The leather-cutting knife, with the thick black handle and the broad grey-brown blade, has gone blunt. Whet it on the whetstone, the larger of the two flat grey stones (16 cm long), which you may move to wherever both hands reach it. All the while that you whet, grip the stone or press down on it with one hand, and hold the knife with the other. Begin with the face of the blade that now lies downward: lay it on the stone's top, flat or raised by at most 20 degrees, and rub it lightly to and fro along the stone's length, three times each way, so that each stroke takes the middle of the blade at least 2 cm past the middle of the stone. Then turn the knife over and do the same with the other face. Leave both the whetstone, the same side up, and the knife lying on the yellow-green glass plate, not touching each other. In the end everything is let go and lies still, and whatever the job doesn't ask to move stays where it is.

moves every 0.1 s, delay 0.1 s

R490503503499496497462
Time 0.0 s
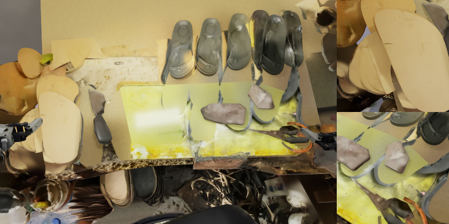C569 R597687321451526583586499551127e590712215 L398680316507560580599502490126e391688203

R481506507498493494462
R472508510496489491474e525487497
R467508511496487489492e533482497
R475510507496491492500
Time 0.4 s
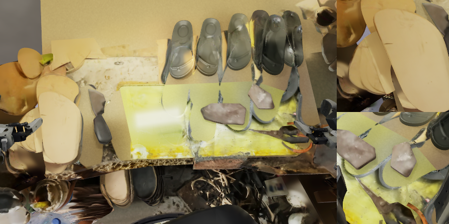C569 R589689324445533577580493560090e595710216 L398680316507560580599502490126e391688203

R475510507496491493500
R470509510496489490500e529481507
R476506508497491492500e529480504
R475510506496490492500
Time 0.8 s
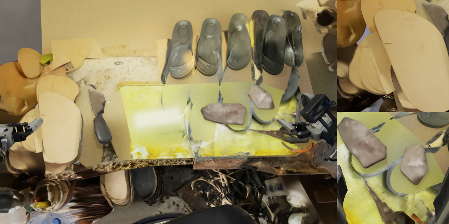C569 R578692327440543567570486570089e605704218 L398680316507560580599502490126e391688203

R471512509496488490500
R477507508497491493500
R477507508497491493500e522478518
R471509511496489490500e527470525
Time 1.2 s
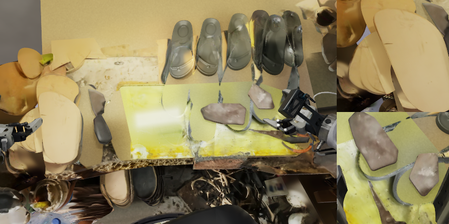C569 R568696330437553557557482580089e612698225 L398680316507560580599502490126e391688203

R477509507497491492500
R478510507497491493500
R473514510496489491500
R477511509497491492500e512476528
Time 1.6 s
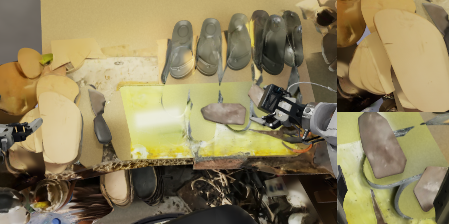C569 R558700333437563545543480588089e619689234 L398680316507560580599502490126e391688203

R480517508498493493500e505485523
R480525507498492493500
R478526506497492494500
R486516505498495496500
